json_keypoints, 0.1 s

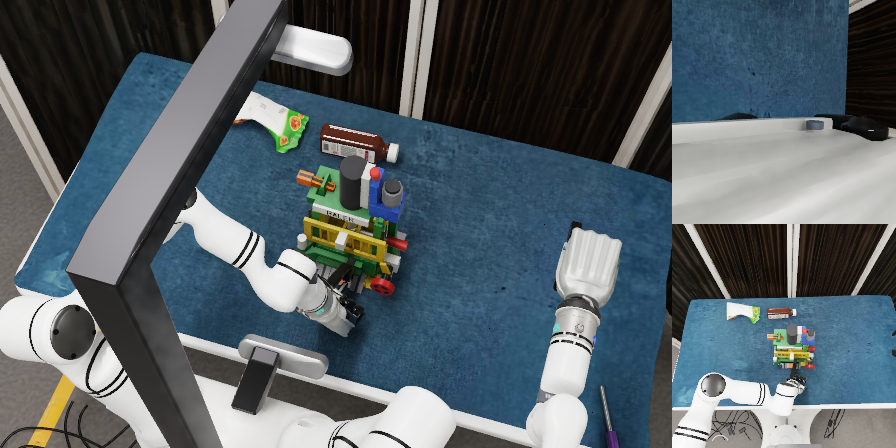R 425 -387 281, 45 31 -84, 88 1 48, 49, tips -14 69 142, -26 133 141, -27 81 80, -45 84 77, -63 89 72. L 388 -35 63, 98 -3 -21, -21 4 -98, 46, tips 12 71 142, 25 133 141, 30 85 81, 49 88 78, 67 93 74. Camera -295 -242 1502, 47 16 -87, 31 -95 0
{"right": {"points": [371.3, -423.3, 381.9, 395.1, -387.0, 264.8, 455.6, -386.3, 297.6], "thumb": [-14.4, 69.2, 142.0], "index": [-26.5, 133.0, 141.2], "middle": [-27.2, 80.6, 80.3], "ring": [-45.2, 84.1, 76.9], "little": [-63.2, 88.6, 71.8]}, "left": {"points": [270.7, -32.2, 89.1, 380.8, -34.0, 31.1, 394.9, -36.4, 95.9], "thumb": [11.8, 71.4, 141.8], "index": [24.8, 133.3, 141.2], "middle": [30.4, 85.3, 81.1], "ring": [48.8, 88.4, 78.5], "little": [66.5, 93.2, 74.0]}}

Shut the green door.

{"right": {"points": [371.2, -423.0, 381.9, 393.1, -386.7, 263.7, 457.7, -386.1, 298.7], "thumb": [-14.4, 69.9, 141.8], "little": [-63.2, 88.6, 71.7]}, "left": {"points": [278.2, -33.4, 87.2, 387.6, -35.0, 25.9, 403.2, -37.3, 97.1], "thumb": [11.8, 72.2, 141.6], "index": [24.8, 132.7, 141.0], "ring": [48.8, 88.4, 78.4]}}
